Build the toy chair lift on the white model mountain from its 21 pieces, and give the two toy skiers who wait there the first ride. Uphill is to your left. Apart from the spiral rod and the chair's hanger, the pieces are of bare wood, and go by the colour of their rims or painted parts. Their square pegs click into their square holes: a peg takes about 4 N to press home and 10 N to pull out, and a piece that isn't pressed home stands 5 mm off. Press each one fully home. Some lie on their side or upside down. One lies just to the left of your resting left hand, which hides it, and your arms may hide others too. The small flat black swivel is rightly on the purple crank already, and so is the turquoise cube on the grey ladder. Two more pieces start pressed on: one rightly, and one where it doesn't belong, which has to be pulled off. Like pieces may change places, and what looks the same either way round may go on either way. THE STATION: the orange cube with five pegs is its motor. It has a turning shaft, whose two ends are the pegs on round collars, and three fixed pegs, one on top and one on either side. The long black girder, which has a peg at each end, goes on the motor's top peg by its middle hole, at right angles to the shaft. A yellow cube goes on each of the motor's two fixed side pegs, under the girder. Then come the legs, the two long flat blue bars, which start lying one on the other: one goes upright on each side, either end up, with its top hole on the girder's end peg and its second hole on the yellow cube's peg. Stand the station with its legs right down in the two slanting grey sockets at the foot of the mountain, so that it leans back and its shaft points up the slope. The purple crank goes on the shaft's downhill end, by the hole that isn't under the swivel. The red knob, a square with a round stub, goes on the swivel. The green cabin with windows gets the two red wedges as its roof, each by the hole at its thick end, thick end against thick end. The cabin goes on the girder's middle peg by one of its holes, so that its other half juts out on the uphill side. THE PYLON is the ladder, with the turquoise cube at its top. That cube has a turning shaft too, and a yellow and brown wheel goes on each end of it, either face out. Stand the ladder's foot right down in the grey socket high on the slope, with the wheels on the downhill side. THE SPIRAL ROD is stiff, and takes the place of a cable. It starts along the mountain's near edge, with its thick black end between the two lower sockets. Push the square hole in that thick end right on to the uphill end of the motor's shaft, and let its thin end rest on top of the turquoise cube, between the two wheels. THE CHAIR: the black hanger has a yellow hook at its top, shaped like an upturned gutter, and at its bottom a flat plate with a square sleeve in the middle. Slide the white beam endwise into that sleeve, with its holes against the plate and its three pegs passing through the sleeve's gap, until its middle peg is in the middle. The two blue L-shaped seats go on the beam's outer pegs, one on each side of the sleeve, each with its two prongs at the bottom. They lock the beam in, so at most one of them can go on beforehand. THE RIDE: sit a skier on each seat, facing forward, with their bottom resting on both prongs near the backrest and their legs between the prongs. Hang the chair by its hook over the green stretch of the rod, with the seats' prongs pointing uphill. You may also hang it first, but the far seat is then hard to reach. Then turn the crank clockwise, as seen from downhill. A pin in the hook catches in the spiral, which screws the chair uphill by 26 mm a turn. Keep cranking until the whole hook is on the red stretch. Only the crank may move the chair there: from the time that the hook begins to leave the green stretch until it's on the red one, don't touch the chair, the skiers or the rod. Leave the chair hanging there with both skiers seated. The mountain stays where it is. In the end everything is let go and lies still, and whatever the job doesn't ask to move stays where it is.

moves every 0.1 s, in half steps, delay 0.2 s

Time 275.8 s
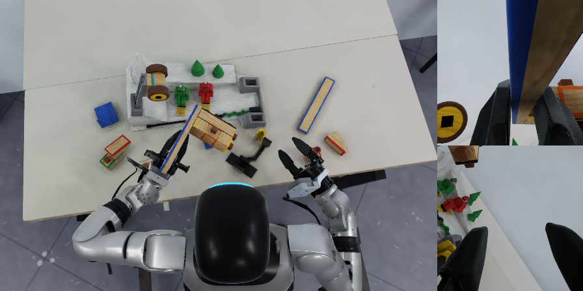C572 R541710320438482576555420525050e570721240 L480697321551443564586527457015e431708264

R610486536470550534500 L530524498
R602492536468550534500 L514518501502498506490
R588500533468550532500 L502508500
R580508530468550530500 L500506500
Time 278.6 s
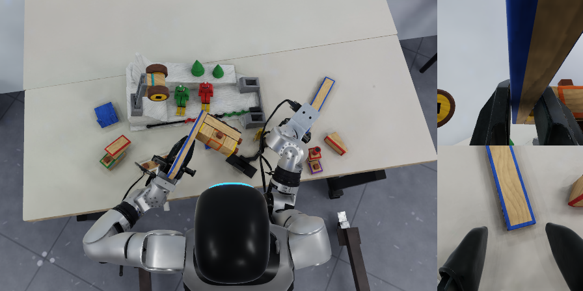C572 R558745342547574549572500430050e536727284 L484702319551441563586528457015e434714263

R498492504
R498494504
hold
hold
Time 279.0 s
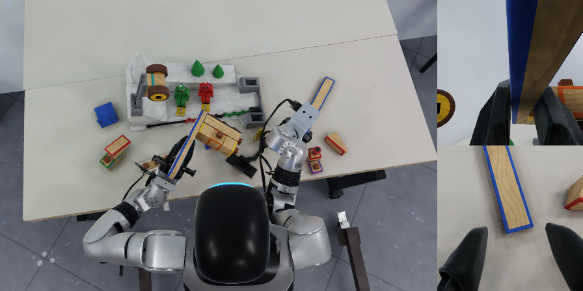C572 R558744343549572549572499430050e536727285 L484702319551441563586528457015e434714263

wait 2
R510514509
R517524515500502502500
R517524513
R516526509
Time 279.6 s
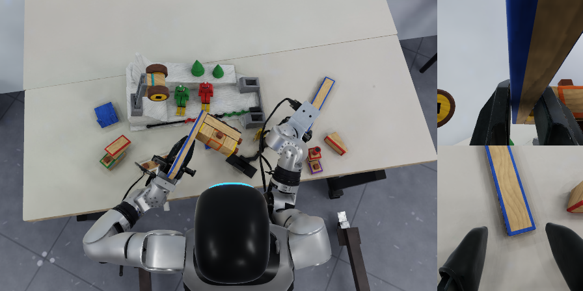C572 R559744344549572550572499431050e537727285 L484702319551441563586528457015e434714263

R516524509
R518524509
R514520507e502500500
R512516503e498500498
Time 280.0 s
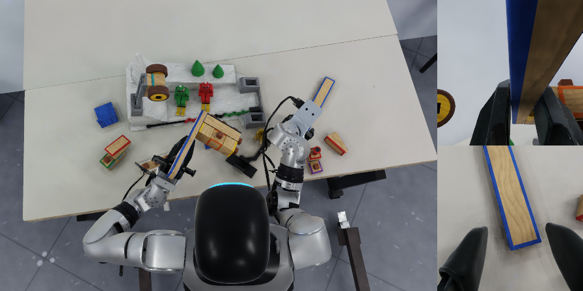C572 R561748346548572550572500431050e540727285 L484702319551441563586528457015e434714263

R514514503
R514514505
R514514507
R514512507
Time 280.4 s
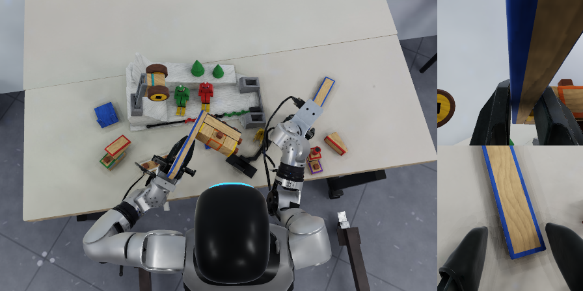C572 R562750348548572549572499431050e540727286 L484702319551441563586528457015e434714263

R510506503
R506502500
R504500500
R504500500
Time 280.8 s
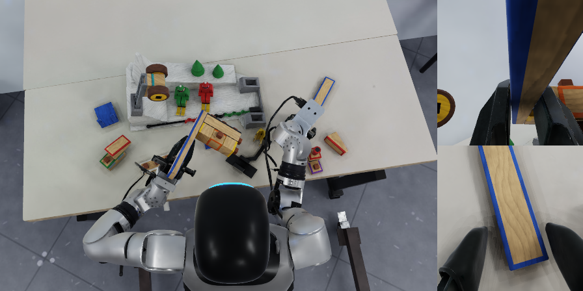C572 R563752348548573549572499430050e541727286 L484702319551441563586528457015e434714263

R504500500502502500487
R504500500502502500487
R504500500502502500492
hold
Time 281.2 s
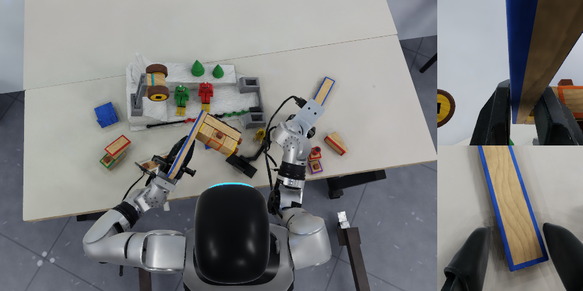C572 R563752349548572549571500430042e541727286 L484702319551441563586528457015e434714263

hold
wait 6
R500500498500500500495
R500500498498500500495
R500500500498500500495
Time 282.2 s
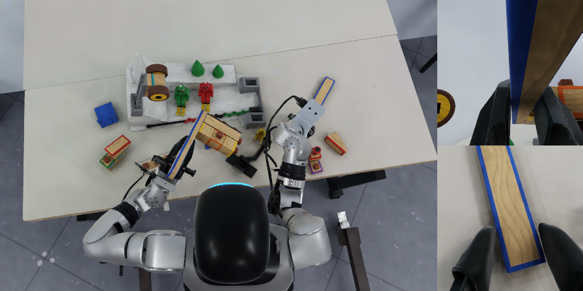C572 R564752349548572550571501430037e541727286 L484702319551441563586528457015e434714263

R498502500498498500506
hold
hold
R498500500500500500490
